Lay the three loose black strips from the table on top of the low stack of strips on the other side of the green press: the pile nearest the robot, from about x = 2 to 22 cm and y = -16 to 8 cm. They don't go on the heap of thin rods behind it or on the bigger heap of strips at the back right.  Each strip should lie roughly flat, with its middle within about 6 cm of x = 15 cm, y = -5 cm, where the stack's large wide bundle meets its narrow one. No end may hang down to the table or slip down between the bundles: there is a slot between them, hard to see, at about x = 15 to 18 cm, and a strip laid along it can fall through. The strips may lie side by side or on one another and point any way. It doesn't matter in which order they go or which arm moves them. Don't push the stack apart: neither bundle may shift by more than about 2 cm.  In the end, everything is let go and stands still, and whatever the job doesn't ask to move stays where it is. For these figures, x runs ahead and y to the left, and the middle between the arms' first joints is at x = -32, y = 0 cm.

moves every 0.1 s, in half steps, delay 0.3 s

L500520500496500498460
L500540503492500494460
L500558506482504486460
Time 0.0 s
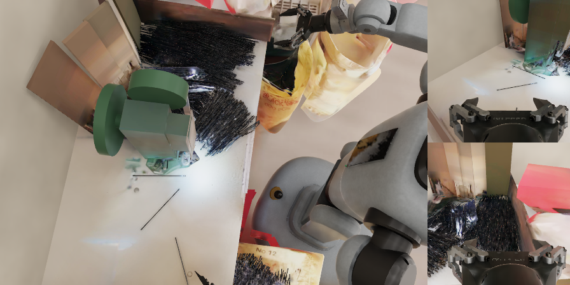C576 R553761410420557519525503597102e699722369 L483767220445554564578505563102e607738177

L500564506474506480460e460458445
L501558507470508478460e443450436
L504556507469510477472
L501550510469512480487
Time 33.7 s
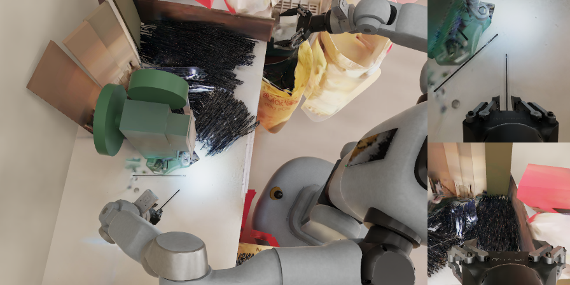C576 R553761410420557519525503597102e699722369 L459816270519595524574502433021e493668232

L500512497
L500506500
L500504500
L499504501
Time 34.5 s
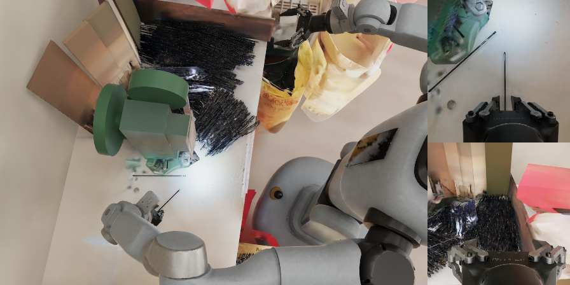C576 R553761410420557519525503597102e699722369 L460818269519595524574502433021e492670233

L500508500
L500500500
L500500500
L500498500
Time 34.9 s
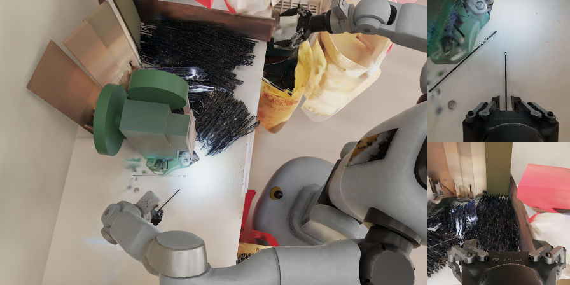C576 R553761410420557519525503597102e699722369 L460819269519595524574503433021e492670233

L501496499
hold
hold
hold
L497502497500500500495
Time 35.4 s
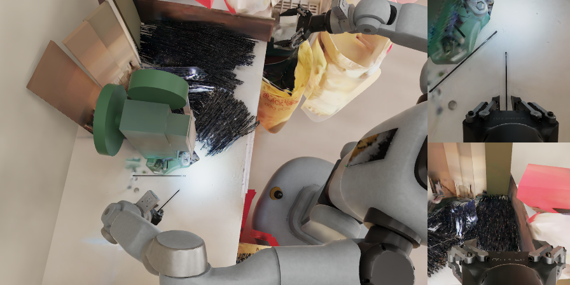C576 R553761410420557519525503597102e699722369 L460819270519595524574503433021e492670233

L499506499500500500495
L500510500500500500491
L501508499500500500494
L501506499500500500484
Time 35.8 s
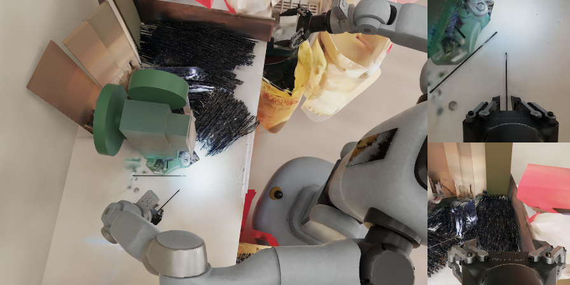C576 R553761410420557519525503597102e699722369 L460819270519595524574503433019e492670233

L504506499500500500487
L503504497500500500493
L503504497
L503504497
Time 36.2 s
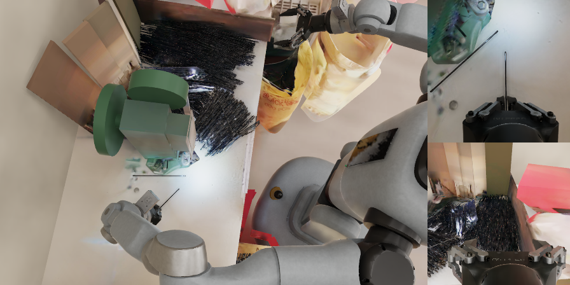C576 R553761410420557519525503597102e699722369 L459819270518595524574503433005e492671233

L503504497
L503490497
L503476497
L500454500
L499440501
L500460500
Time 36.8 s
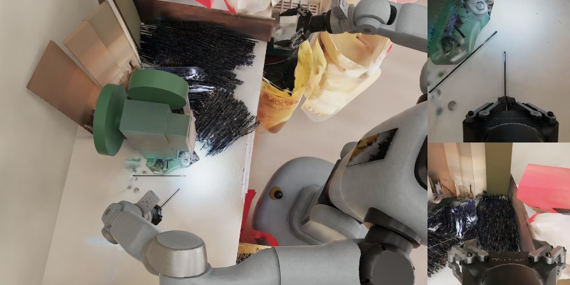C576 R553761410420557519525503597102e699722369 L460818270519595524574503433003e492669233

L503490500
L507508496
L503510497
L500500500
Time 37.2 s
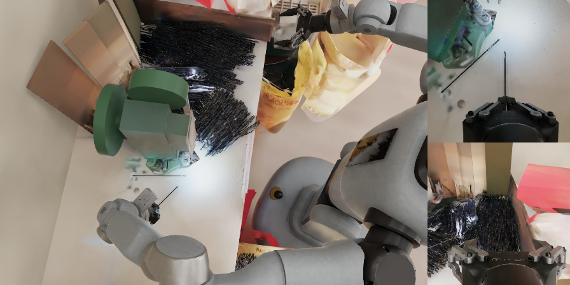C576 R553761410420557519525503597102e699722369 L459810270518595525574504433003e493663230

L500500500
hold
hold
hold
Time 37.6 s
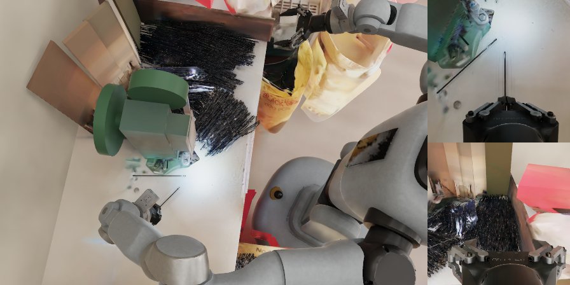C576 R553761410420557519525503597102e699722369 L460811270519595524574503433003e493663230

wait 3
L515488505500492500498
L531478510500486500498
L554476519501480499498
L568482523500476497498
L578488528500476497498
L579490532500478497498
L579492535500480497498
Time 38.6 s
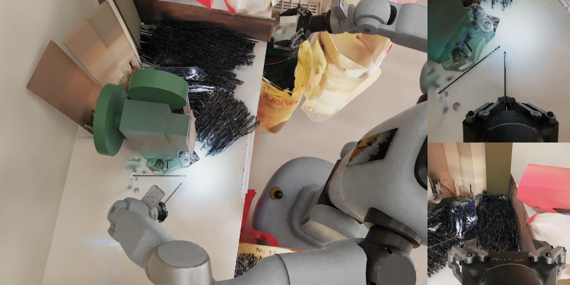C576 R553761410420557519525503597102e699722369 L466807272514595526581504442003e495658228

L574492539501480499498e504496475
L571492541501480499498e502504475
L572494543503478497498
L569494548503480497498
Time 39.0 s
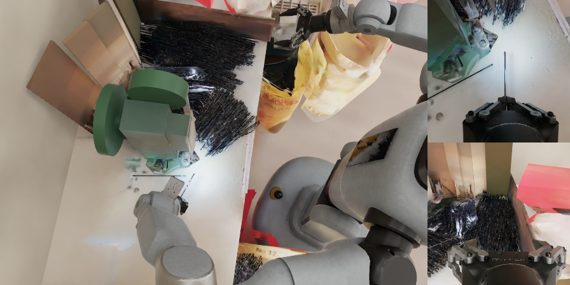C576 R553761410420557519525503597102e699722369 L480806278510596527590503457003e496654225

L569496545500482497498
L566498548500482497498
L565498552500482497498
L560500553501480499498
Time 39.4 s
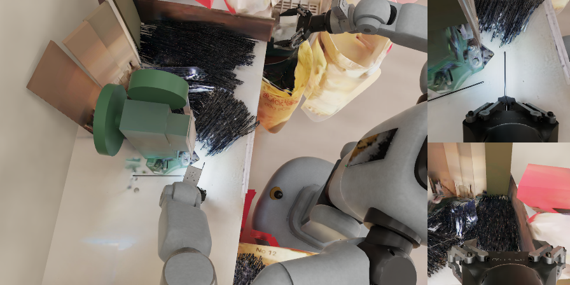C576 R553761410420557519525503597102e699722369 L493805286505595530596504472003e496655222

L557500556501480499498
L554502559500482497498
L550502563501482499498
L541502565501482499498
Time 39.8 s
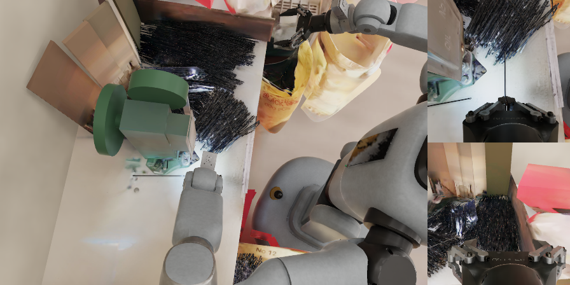C576 R553761410420557519525503597102e699722369 L504804296501595530599503487003e495658226

L540502563500482497498e498508571
L528502571500480500498e502504581
L517502573501480501498
L512504574503482500498
